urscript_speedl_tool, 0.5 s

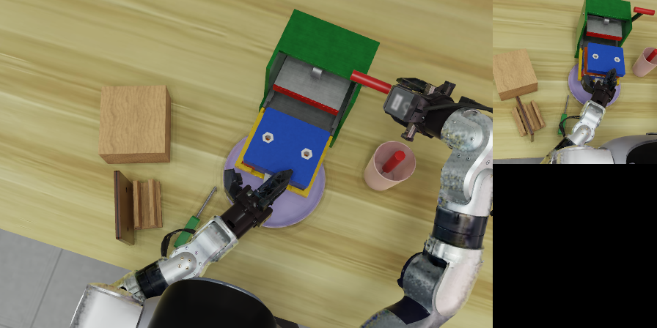R 220 695 294, -35 69 63, -34 54 -77, 33. L 68 840 206, 74 7 67, -3 100 -6, 16. Camera 978, 0 97 26, 100 0 0

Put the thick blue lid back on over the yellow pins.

speedl(in_tool([0.000, 0.000, 0.000, 0.00, 0.00, 0.00]), a=5) # right
rq_move(152) # right
speedl(in_tool([-0.004, 0.005, 0.001, 0.02, 0.00, 0.00]), a=5) # left
rq_move(255) # left
